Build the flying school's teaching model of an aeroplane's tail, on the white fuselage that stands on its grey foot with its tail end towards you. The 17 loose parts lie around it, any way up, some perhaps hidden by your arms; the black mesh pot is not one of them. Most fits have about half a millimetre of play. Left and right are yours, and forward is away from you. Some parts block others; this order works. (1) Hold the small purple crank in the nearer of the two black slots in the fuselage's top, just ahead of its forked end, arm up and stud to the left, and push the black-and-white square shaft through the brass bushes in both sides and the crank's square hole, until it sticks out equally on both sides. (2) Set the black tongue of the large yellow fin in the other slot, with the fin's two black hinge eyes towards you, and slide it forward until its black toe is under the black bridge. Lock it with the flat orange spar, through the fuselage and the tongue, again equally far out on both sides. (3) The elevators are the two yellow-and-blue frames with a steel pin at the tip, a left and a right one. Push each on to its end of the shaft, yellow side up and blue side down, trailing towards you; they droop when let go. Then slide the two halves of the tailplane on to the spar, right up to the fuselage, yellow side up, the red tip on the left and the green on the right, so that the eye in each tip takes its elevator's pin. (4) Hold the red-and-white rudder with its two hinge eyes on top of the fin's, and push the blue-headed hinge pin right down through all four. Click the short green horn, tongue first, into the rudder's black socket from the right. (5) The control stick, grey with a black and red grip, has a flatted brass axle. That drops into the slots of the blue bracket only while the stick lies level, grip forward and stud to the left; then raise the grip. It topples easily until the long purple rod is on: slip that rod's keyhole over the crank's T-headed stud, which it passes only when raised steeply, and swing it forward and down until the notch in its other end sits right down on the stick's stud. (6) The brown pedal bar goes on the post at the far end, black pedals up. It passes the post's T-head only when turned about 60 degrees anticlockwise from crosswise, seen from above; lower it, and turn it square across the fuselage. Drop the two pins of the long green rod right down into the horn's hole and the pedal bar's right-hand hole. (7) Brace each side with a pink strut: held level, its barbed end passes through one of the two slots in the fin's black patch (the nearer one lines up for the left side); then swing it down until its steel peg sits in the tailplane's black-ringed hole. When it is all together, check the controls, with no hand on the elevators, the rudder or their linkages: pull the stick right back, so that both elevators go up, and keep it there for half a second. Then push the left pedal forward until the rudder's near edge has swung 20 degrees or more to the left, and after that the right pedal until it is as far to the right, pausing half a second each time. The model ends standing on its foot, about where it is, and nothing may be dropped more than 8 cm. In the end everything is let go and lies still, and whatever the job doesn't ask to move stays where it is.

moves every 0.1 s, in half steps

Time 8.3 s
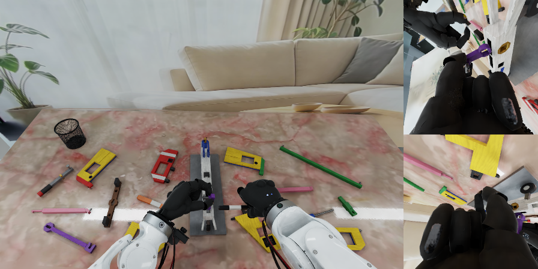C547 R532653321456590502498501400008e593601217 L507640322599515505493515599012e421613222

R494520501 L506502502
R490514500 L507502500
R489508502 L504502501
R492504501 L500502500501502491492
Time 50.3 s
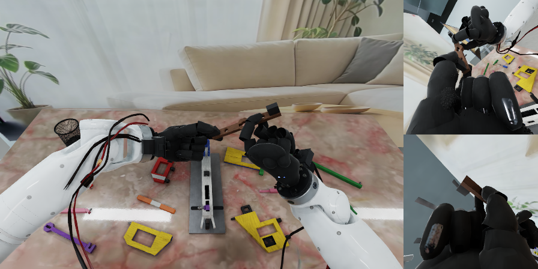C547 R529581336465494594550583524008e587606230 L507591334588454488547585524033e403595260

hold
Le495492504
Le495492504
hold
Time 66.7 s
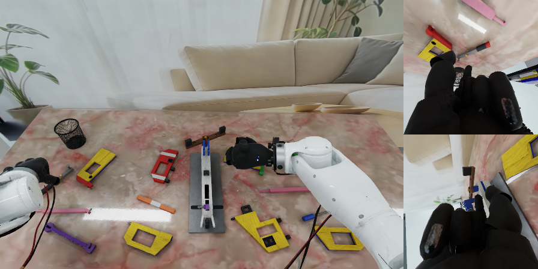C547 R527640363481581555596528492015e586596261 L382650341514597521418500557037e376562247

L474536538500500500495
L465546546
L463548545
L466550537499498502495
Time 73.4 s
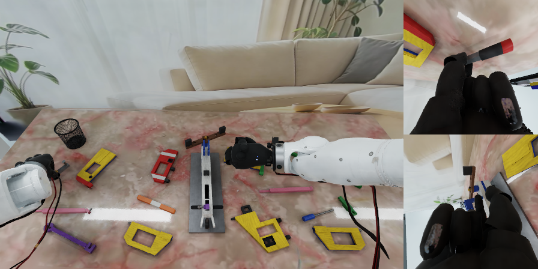C547 R527640363481582555596528492016e588556286 L374664354514597521417500556010e383571259

R504502501
hold
hold
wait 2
R494466484479506505500 L540478492511516508493
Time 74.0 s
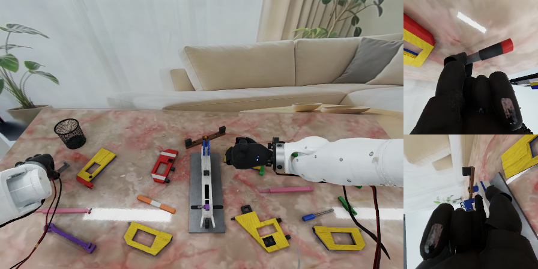C547 R527640362482584552595528489016e589555285 L375662355512597523418497558010e383571258

R489432468458510512500 L582458484526534516493
R485414470454514517500 L607458473527542517493
R482422473454516517500 L606462467527542517493
R482436473454518517505 L604460470529542518493
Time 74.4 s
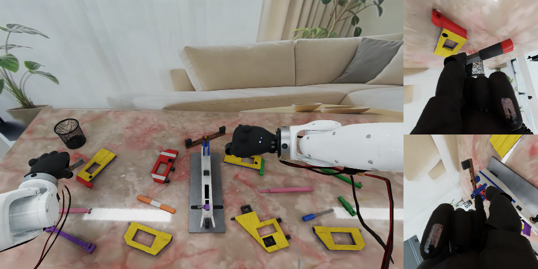C547 R525626356477595523590530468016e595544281 L394651352508591541440471575010e379568252

R484440477454518517505 L602462469529540518493
R486446478454518517500 L601462471529540518493
R487448481457520516500 L600460473529540518493
R487452481457520516500 L599458474529540518493
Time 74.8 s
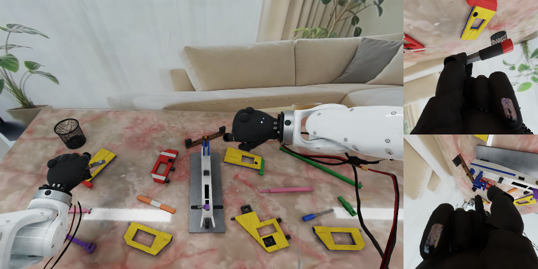C547 R523616351466594494579525445019e599539278 L415641347511580559470446579010e379569250

R487454481457520516500 L598458476531540519493e503514492
R488458482457520516505 L598458479532540517493e505516496
R488460482456520518505 L597458477533538516493
R488462482456520518505 L598456479535538517493
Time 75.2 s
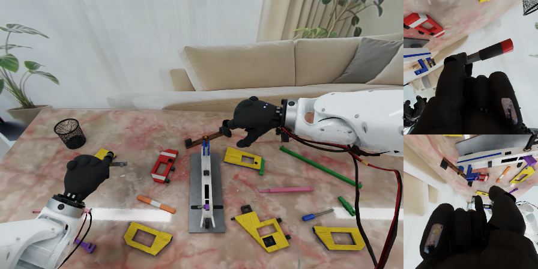C547 R521608348452583470566512426023e601536276 L436631342520566573501426567010e380571251

R488462482457520516500 L599454481533538516493
R488464482455520515500 L596452485535538517493
R488464482456520518500 L596450485536536518493
R487464484456520518500 L596452485536536518493
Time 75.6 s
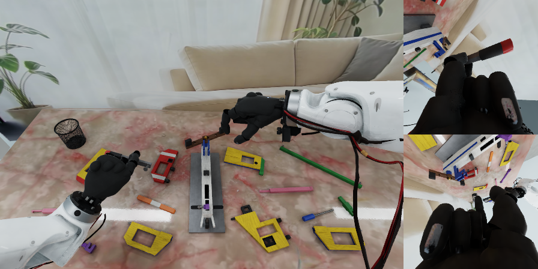C547 R518601345436562455552492415025e602534274 L456621338535549580528413541010e382572256

R487466484457520516500 L598450486535536517493e517508524
R487468484457520516505 L597450487536534518493e519508525
R487470484455520515505 L593448490536532515493
R487470484455520515500 L596448489535532517493
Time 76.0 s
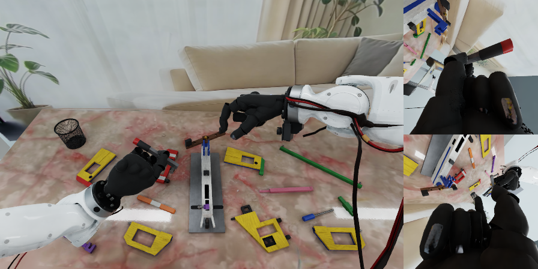C547 R516595341422537449541468414029e603533272 L477611334550534580546412508010e386572262

R484468484455520515500 L599448489536530518493
R482470485455520515500 L600446487536530518493
R479472485455520515500 L598446486536530518493e530492541
R475476487456520513500 L598446486535528517493e533492540
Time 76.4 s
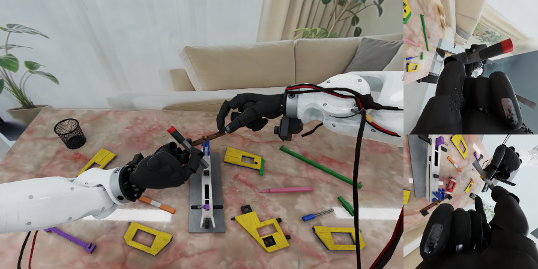C547 R512590339411510455532444424029e604532271 L497602329564522574556422474010e392570271

R472480488455522512500 L599442489531524515493
R480488491474512506500 L559462495519514508493
R493494493 L519482501506504502493
R498496499
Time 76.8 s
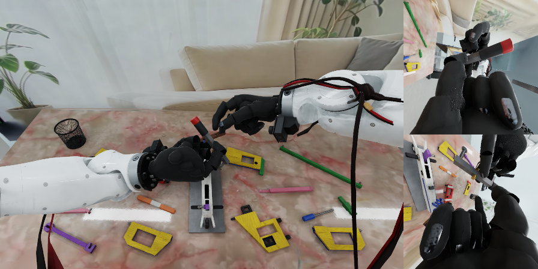C547 R509588338408501461529433431029e604532271 L507595328569517570557428461010e396568276

hold
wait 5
R480498491502498497500
R465496483503498492500
R467494484502496494500
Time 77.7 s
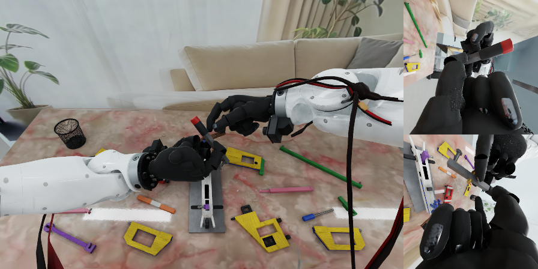C547 R505587336408503460527433431029e603531272 L507595328569517570558428461010e396568276

R474494489502498497496
R477496491
R478496489501498498500
R483498493
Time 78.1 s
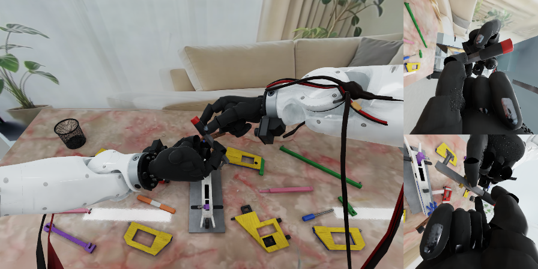C547 R501587334409505459527433431028e602530273 L507595328569517570558428461010e396568276

R485498494
R485500494
R491500496
R494498501500500500491
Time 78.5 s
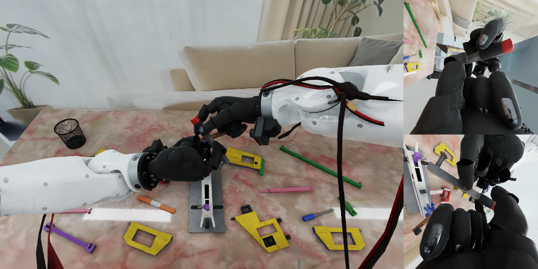C547 R499587333409505459527433431025e601529274 L507595328569517570558428461010e396568276

R495496504500500500491
R495494507500500500489
R495492507500500500492
R498494506500500500488
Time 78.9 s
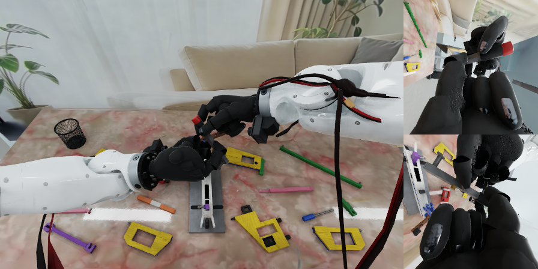C547 R498586333409506459527433431013e600529274 L507595328569517570558428461010e396568276

R499496504500502500490
R499496504502502501490
R499496504502500501490
R500496503
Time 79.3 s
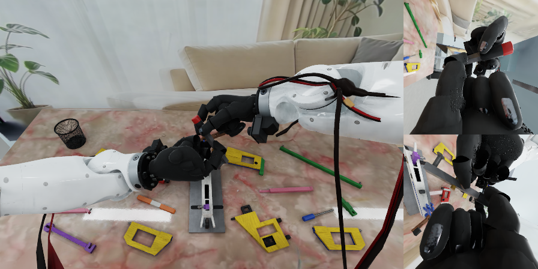C547 R498586333409506459527432431013e600529275 L507595329569517570558428461010e396568276

R500496503
R500496503
R500496503
R499496502
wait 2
L500502500500500500514
L500500500
L499500502500500500508
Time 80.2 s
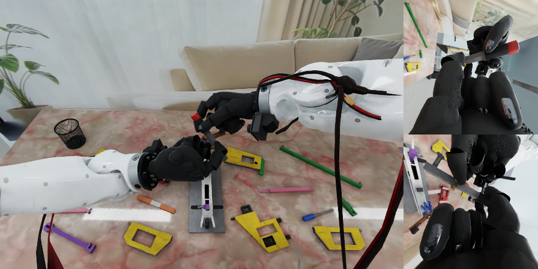C547 R498584334409505459527434430013e600529274 L507596328569518570558428461017e396568276

R502508497 L499496502
R502508497 L487494491
R502508497 L477492481
R501506498 L476490478
